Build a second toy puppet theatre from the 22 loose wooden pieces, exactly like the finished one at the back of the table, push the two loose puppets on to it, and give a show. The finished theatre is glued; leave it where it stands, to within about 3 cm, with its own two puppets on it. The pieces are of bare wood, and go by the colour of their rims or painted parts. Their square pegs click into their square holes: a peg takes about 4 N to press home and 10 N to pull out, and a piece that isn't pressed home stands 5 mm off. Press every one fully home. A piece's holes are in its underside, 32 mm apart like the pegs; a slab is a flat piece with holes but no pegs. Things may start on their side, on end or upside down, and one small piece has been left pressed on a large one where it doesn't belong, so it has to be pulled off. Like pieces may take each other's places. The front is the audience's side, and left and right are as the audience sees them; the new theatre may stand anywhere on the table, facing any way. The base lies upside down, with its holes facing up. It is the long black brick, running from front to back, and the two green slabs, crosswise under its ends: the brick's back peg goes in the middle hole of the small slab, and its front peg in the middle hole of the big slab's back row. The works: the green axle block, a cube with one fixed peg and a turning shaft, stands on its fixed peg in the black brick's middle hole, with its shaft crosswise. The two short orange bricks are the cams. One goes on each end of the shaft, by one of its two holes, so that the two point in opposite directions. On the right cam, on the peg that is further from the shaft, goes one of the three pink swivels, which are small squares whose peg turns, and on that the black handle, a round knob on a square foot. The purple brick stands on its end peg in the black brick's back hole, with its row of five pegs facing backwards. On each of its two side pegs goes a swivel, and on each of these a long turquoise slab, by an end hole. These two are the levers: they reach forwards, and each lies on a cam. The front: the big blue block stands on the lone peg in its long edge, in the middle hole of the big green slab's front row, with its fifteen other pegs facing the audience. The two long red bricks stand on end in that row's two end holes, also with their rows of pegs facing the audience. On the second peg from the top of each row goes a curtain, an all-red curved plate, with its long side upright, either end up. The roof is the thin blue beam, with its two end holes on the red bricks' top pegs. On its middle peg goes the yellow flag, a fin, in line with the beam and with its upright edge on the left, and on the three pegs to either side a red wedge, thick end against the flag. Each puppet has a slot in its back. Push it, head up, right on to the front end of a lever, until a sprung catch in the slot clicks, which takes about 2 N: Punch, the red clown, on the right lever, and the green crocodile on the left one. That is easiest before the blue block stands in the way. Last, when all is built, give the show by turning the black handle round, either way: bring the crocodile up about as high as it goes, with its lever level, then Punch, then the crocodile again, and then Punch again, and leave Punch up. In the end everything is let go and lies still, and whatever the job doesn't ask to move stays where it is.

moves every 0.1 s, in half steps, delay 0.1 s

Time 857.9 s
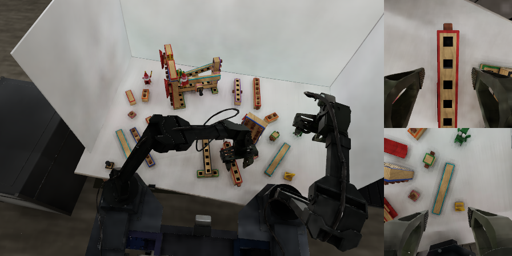C560 R603686347506599515407500537055 L545730332505596474402500479061

R504502501 L498514492
R505502503 L499516494
R504504501 L501516496
R504504501 L499516496
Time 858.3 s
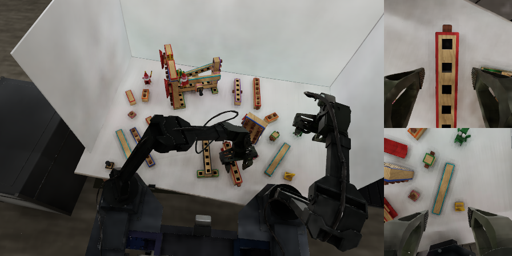C560 R603686347506599515407500537055 L545733331506596473402500478061

R505504503 L501514496
R504504501 L499510496
R504504501 L501506496
R504504501 L501508496
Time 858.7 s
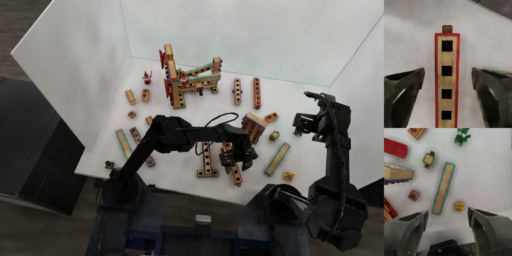C560 R603686347506599515407500537055 L545735331506596473402500478061

R504504501 L501510496
R504504501 L501510494
R504506501 L501510496
R503504503 L501512496
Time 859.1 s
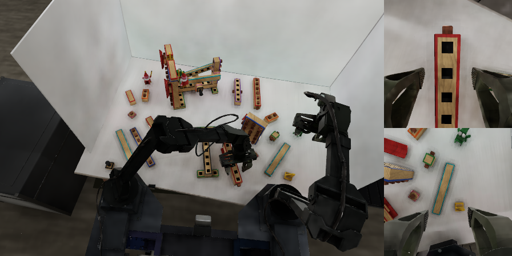C560 R603686347506599515407500537055 L545736330506596473402500478061

R504504501 L499512496
R504502501 L499508496
R502504501 L499508496
R504504501 L501508496
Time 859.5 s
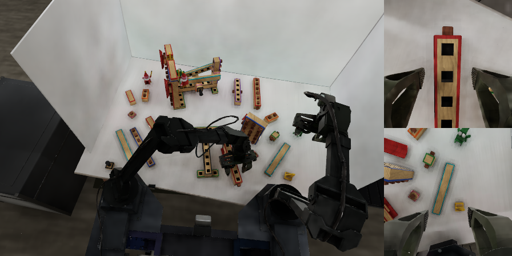C560 R603686347506599515407500537055 L545738330506596473402500478061

R505504503 L499510496
R504504501 L499508496
R504502501
R504502501
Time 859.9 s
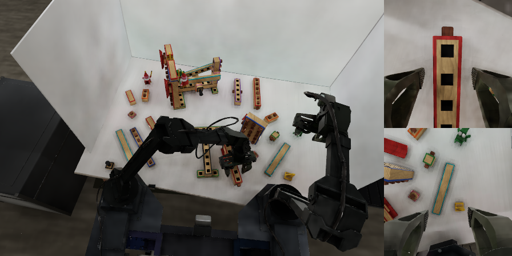C560 R603686347506599515407500537055 L546739329506596473402500478061

R504504501
R504504501
R504504501
R504504501
R506504501
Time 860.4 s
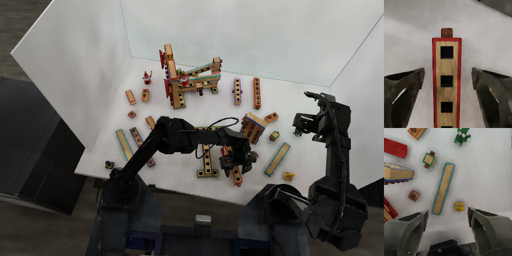C560 R603686347506599515407500537055 L545740329506596473402500479061

R504504501
R504504501
R504504501
R504504501
R504504501
R505504503
R504504501
R504504501
R504504501
R504504501
R505502503
R502504501
R504504501
R504504501
R504504501
R504506501
R504504501
R504504501
R504504501 L498502500
R504502501 L498502500
R504504501 L500504500500500502500
R504504501 L501502504
R504504501
R504504501
R505502503 L503502503
R504504501 L502504501
R504504501 L505500503
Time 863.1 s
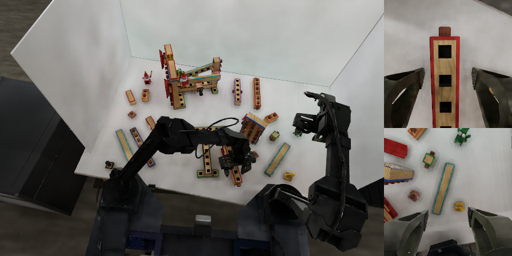C560 R603686347506599515407500537055 L545740329505596474402499480061

R504506501 L503500503
R506502501 L504498501
R504504501 L502500501
R502504501 L505500503
R505504503
R504504501 L504502501
R504504501
R504504501 L504500499
R504504501 L504498501
R504504501 L503500503
R504504501 L503500503
R504504501
R504504501 L501498504
R504504501
R504504501
R504504501
R504506501 L503498503
R504504501
R504506499
R504504501
R504504501 L500500502500498500460
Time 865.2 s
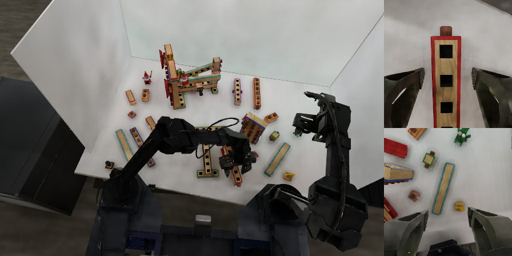C560 R603686347506599515407500537055 L545740329505596474402499480061

R504504501 L502500500500498500460
R504504501 L500502500500500500460
R505504503 L500500500500500500470
R504504501 L500500502500500500469
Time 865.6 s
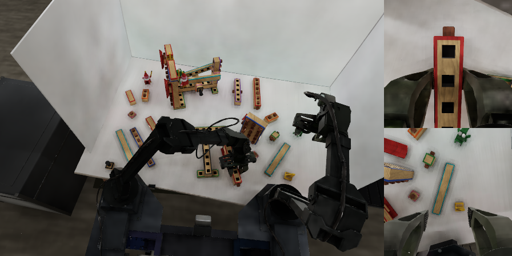C560 R603686347506599515407500537055 L545740329505596474402499479031

R504504501 L500500502500498500470
R504504501
R502504501
R504504501
R504504501
R502504501
R504504501
R502504501
R504504501
R504504501
R504504501
R504504501
R504504501
R504504501
R504504501
R505502503
R504506501
R504506499
R504506501
R504504501
R504504501
R504504501
R504504501
R504504501
R504504501
R504504501
R504504501 L502478501501500498490
R504504501 L505458503
R504504501 L509420504
R504504501 L516388507503502493490
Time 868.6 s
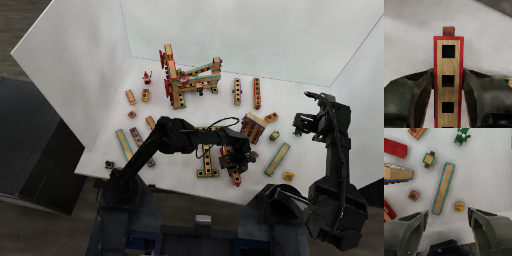C560 R603686347506599515407500537055 L544739329503596473402497478031

R504504501 L519362510504504493490
R504504501 L515350511504504493490
R502504501 L504386518510502498490
R502502501 L498426525515500501490
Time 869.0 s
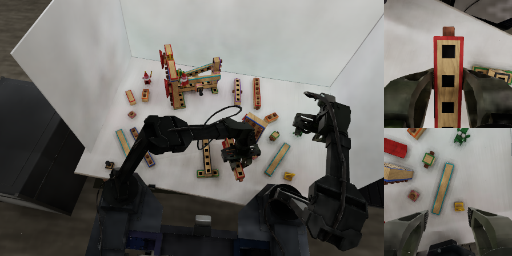C560 R603686347507599515407501537055 L544721330502596474402496479031

R504502501 L490456529516502507490
R502504501 L490462529518502506490
R502502501 L493464524515502505490
L495472524515502503490
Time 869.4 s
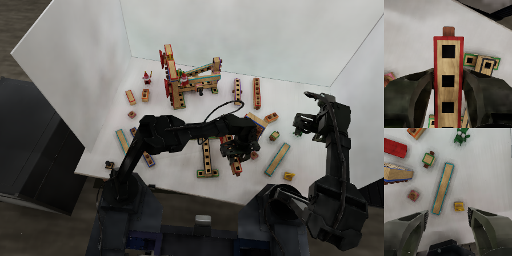C560 R603686347507599515407501537055 L541716334495598481403490478031

R502504501 L496478526515502503490
R502504500 L496484526515502505490
L494490526518502506490
R502504501 L491494525516502507490
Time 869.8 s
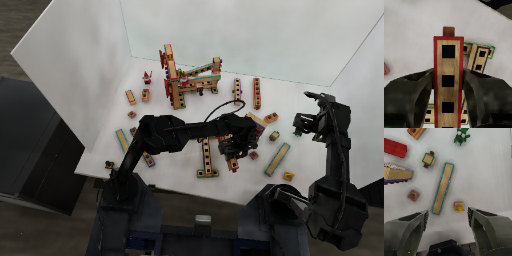C560 R603686347507599515407501537055 L537716338489599488404487477031

R502504501 L494496520512502506490
R502504501 L492500520514502505490
R505502503 L489502523516502509490
R502504501 L485504524517504510490
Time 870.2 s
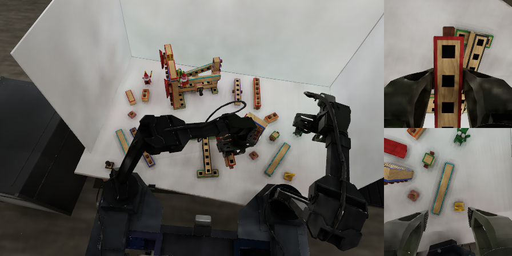C560 R603686347507599515407501537055 L535717343485599496404484475031

R502502501 L483506524517504510490
L483506524515504511490
R505502503 L489504515510502508490
R502502501 L491502514512504507490
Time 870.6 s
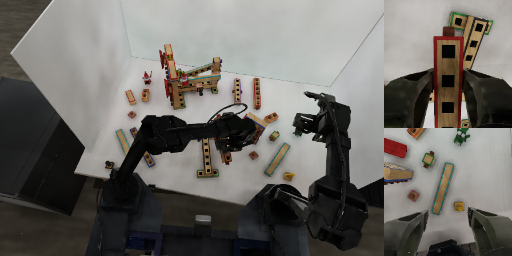C560 R603686347507599515407501537055 L532718347479598504405480474031

L489502523516504509490
L487502526519504510490
R502502501 L487502526519504510490
L487502524517504510490
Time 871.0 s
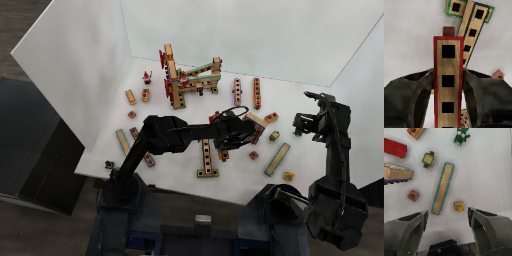C560 R603686347507599515407501537055 L529719351474596512407478472031

R502502501 L487500524517504510490
L487500526519506510490
L488500527519506510490
L490498529519506510490
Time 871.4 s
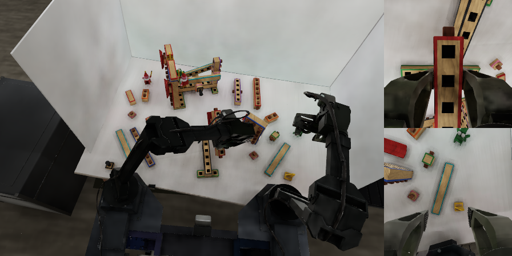C560 R603686347507599515407501537055 L527720356468592522408475470031

L493498522516506509490
L493496524518506508490
L492494527520506508490
L493494530523506509490
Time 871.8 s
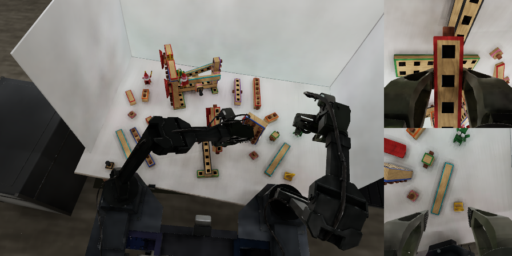C560 R603686347507599515407501537055 L524721361464588531409474469031

L493492532523508509490
L497494521516506507490
L497492521516508509490
L498492525520508508490
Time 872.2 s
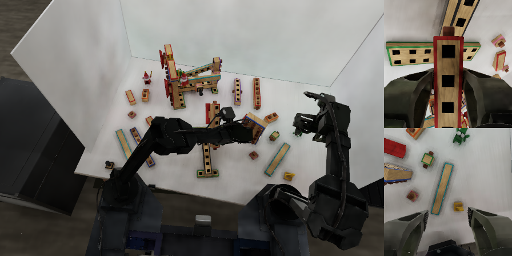C560 R603686347507599515407501537055 L523720366461582541409473468031

L497488530523508509490
L499488529523508509490
L501486531525510509490
L501486533525512509490
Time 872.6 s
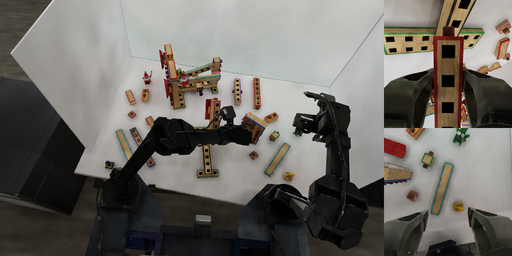C560 R603686347507599515407501537055 L521720372458575552410473467031

L503482532527512508490
L506482527522510507490
L510482526524512505490
L511480528526512506490
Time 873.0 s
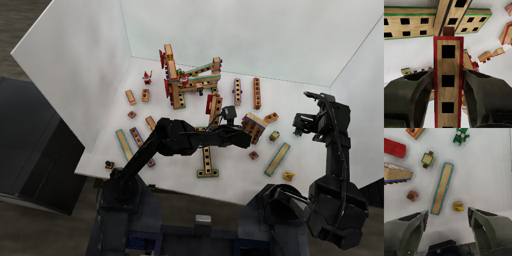C560 R603686347507599515407501537055 L521718377458565563409473467031

L513478530528514506490
L511482520522512507490
L517480519522514505490
L520474522524516505490
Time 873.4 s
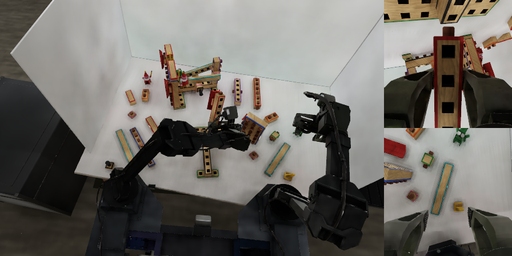C560 R603686347507599515407501537055 L522716382460555573408475468031

L522474526528518506490
L518478516521512503490
L520480516519514504490
L526478516523516503490
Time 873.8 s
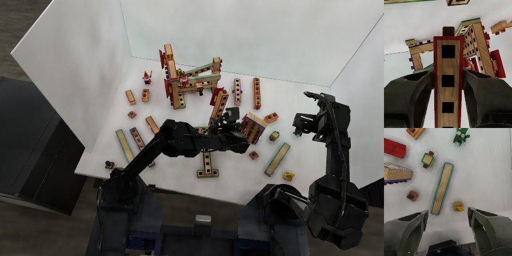C560 R603686347507599515407501537055 L524714387464544582407477472031

L529474518528520504490
L523478511519516504490
L527480508519516504490
L532478507523518501490
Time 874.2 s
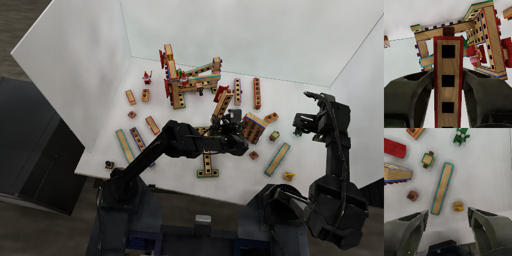C560 R603686347507599515407501537055 L527712390470534589405479477031

L535476510525520502490
L530478505519516502490
L531482503519516502490
L535484500521520501490
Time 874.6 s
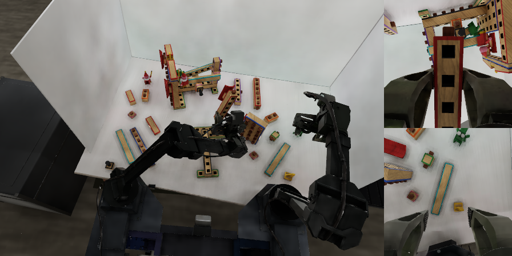C560 R603686347507599515407501537055 L531710392478523595403481483031

L541482501523522501490
L534484498517518502490
L526498496513512501490
L521510495508510500490
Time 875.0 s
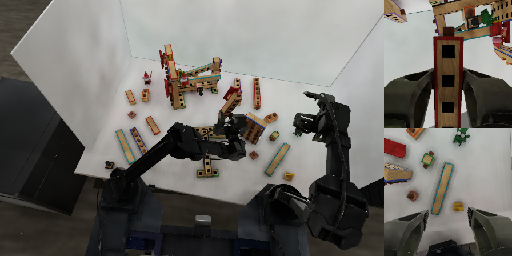C560 R603686347507599515407501537055 L535709393488514598402482490031

L519514494508508500490
L518512496508508498490
L521508495508508498490
L521504495506506499490
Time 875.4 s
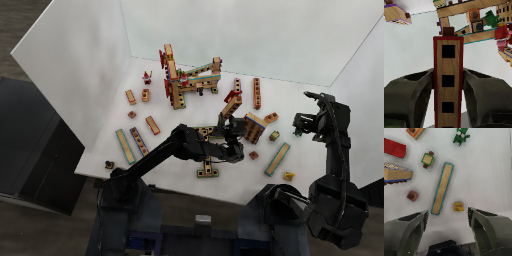C560 R603686347507599515407501537055 L536714393491511599402482493031

L521504495506506499490
L521498495507506496490
L518498496505504497490
L516498496505504497490
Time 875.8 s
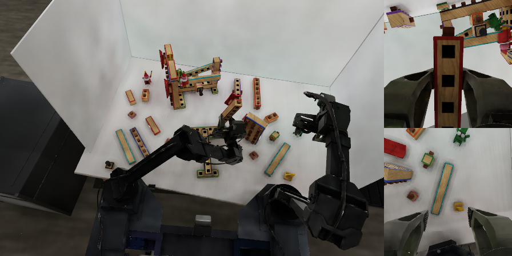C560 R603686347507599515407501537055 L537718393492510599402481494031

L515496494505502497490
L518494496
L515494494
L516492496
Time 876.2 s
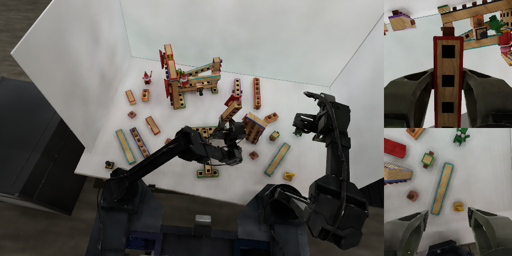C560 R603686347507599515407501537055 L537720393493509599402481494031

L515494494
L515494494
L515494494
L518492496503504497490
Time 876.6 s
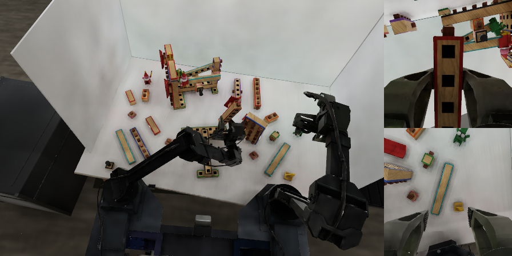C560 R603686347507599515407501537055 L537722393492509599402481494031

L515494494
L516494496503504497490
L516496496
L518490496503502495490
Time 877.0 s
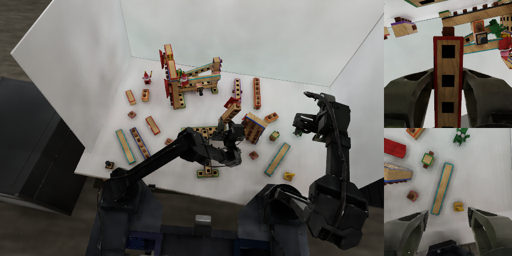C560 R603686347507599515407501537055 L537724393493509599402481495031

L518486496
L516484496503502495490
L515488494
L516486496
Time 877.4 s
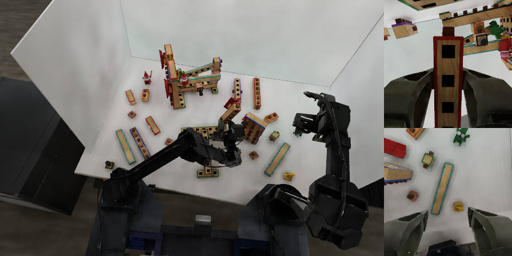C560 R603686347507599515407501537055 L537724393493509599402482494031

L516484496
L516484496
L516482496
L512486497
L511488495
L511488495
L512486497
L511488495
L512486497
L510488498
L511488495
L511486495
L510488498
L510488498
L510486498
L510488498
L510488498
L511486495
L510488498
L509488496
L510488498
L511492493
L513496493
L511496493
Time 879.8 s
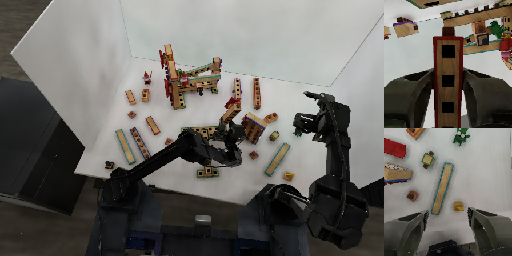C560 R603686347507599515407501537055 L538724393493509599402482495031

L514500491
L513496493
L512498491501502496490
L508500492
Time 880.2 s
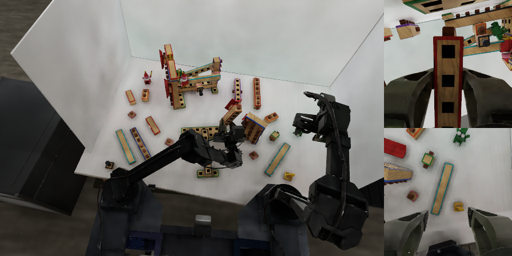C560 R603686347507599515407501537055 L539725392493509599402483495031

L511498493
L511500493
L511500493
L511500493
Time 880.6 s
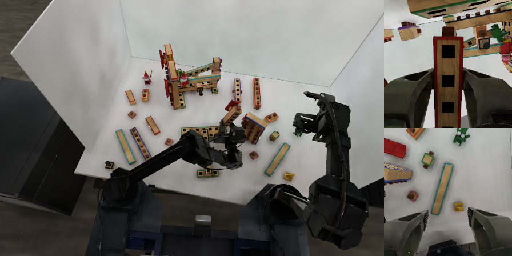C560 R603686347507599515407501537055 L539727391493509599401484495031

L512496497
L508498498
L509498496
L508498498
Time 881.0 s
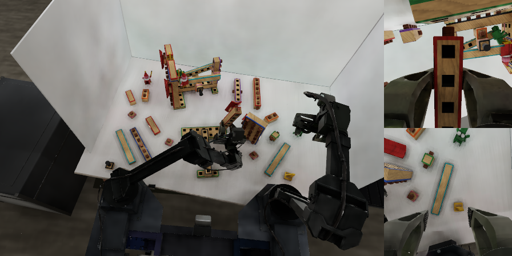C560 R603686347507599515407501537055 L539728391494510599401484495031

L509498496
L507496496
L510496498
L509494496
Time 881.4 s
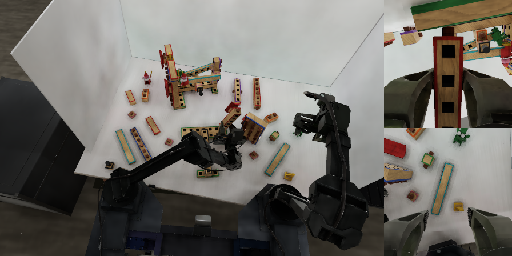C560 R603686347507599515407501537055 L539730391493510599401484495031

L509494496
L510498498
L508500498
L508502498
